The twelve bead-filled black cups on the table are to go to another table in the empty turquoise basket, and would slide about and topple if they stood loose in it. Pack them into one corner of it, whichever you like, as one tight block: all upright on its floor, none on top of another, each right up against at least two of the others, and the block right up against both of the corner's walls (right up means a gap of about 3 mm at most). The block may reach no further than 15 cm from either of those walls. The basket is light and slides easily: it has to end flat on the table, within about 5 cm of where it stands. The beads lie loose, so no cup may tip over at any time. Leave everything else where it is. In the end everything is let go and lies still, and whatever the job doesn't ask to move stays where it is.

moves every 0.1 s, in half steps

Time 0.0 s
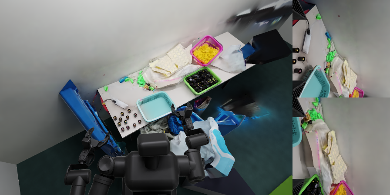C559 R567759399489525596599501511108e581788276 L426760347527526593596500472108e424719207

R490520511496494498460 L514514516497498501460
R480540521493490496460 L529526531493496501460
R474556527490484493460 L545530539491496500460e435516534
R472556528490480493460e568478513 L548532543489494499460e422520545
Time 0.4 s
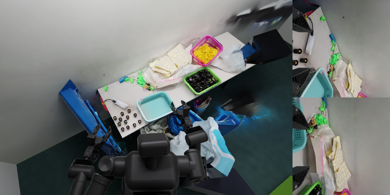C559 R563766403481530594598499520067e587786277 L430766353521532592597500478067e415722212

R476558528487478491460e574474523 L552536543488494498472
R478558529485476490460 L552534543488494498482
R474554529485474490462 L549532544487492500493
R474554529486474488475 L549530544485492499500e407544609
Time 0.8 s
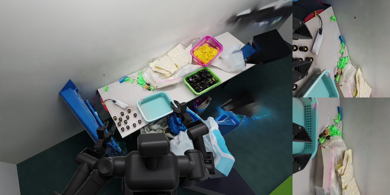C559 R558776407469540587594496535024e598782282 L437773361514541590599498485045e401730223

R474554532486472488487 L553528546485494499500e409536631
R474554532484472487500 L549534544484492501500
R477554531484472487500 L547534545484490501500
R475552530484470487500 L548534546484492501500
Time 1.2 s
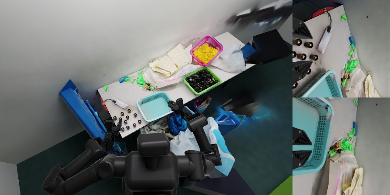C559 R551789413454553571582494557011e608773295 L447781371506553585600495495045e384733259

R479554532484472487500 L547536545483492502500
R478552534486472488500 L543540543481490501500
R474552532486472488500 L531548539479488505500e545342767
R477554531486474488500 L543560538477490506500e577414719
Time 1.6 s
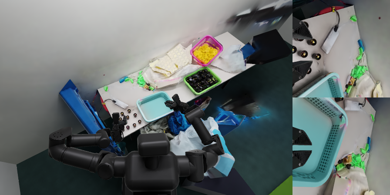C559 R546801419446564554568496573011e611765308 L454788380498563578600496505045e383710304

R476552533486476488500 L554558535480494503500
R476552533488478489500 L542550536484490501500
R472550533489480492500 L540548537484490501500
R473554531490480493500 L539548538484490501500
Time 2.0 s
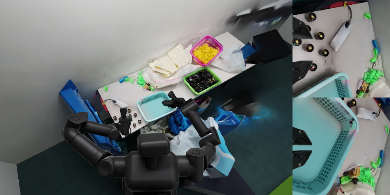C559 R540812425443572539555499583011e606760320 L462799387492573568599498513045e397709328

R474552532494486495500 L539546538488492501500
R474554532496492495500 L537548537489492499500
R484532518 L534552534489494499500
R493510505 L533552536491494500500
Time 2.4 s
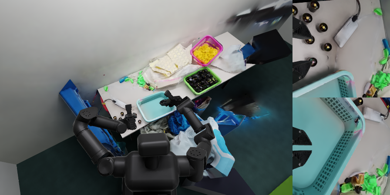C559 R536820429442574534551500586011e599759326 L468809394488578561598500519045e408713338

L530550529
L525544525
L518538516
L511522510
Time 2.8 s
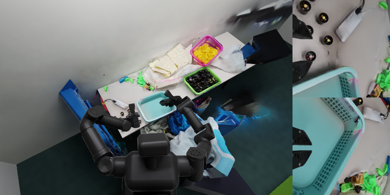C559 R536820429442574534551500586011e599759326 L473817398488579560598500520045e415718342

L510516507
L509518509
L509518509
L507516508
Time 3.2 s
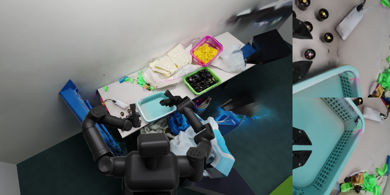C559 R536820429442574534551499586011e599759326 L474821400488579560598500520045e417720343

L508512506
L507512504
L507512504
L506510505
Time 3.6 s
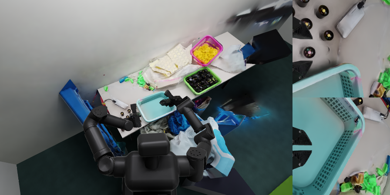C559 R536820429442574534551499586011e599759326 L475823401488579560598500520045e419721344

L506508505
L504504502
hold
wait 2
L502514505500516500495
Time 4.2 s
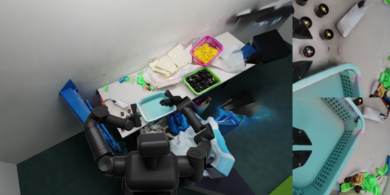C559 R536820429442574534551499586011e599759326 L477824402490579560599500517044e419722344

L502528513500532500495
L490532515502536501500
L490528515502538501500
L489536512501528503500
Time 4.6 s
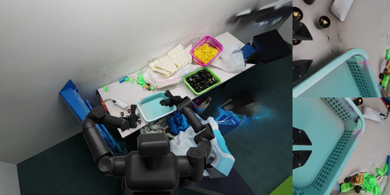C559 R536820429442574534551499586011e599759326 L478830404507579561600499491041e417721343

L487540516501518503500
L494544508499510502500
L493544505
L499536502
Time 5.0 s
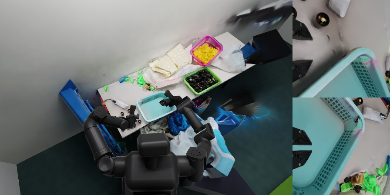C559 R536820429442574534551499586011e599759326 L477838406510579561599499485041e418724344

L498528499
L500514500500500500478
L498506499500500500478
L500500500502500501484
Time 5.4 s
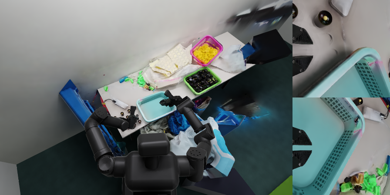C559 R536820429442574534551499586011e599759326 L476841406509579561599499485023e419726344

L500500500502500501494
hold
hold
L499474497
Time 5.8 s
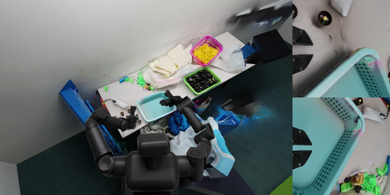C559 R536820429442574534551499586011e599759326 L477840406509579561599500485019e419725344

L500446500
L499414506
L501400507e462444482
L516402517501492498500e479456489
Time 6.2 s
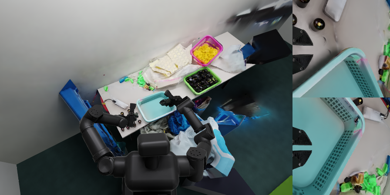C559 R536820429442574534551499586011e599759326 L476825405508579560599500486019e415717342

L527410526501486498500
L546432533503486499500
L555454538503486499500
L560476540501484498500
